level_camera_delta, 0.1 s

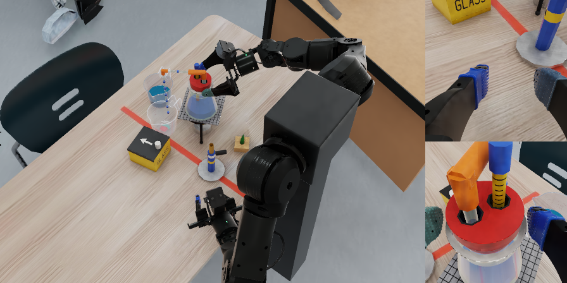R -23 988 873, -91 35 -23, -25 0 97, 77. L -9 1146 596, -36 33 87, 92 0 38, 41. Camera 1206, 1 83 56, 100 -1 0

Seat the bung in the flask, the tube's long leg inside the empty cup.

R510487502499499503501 L500500500500500500501
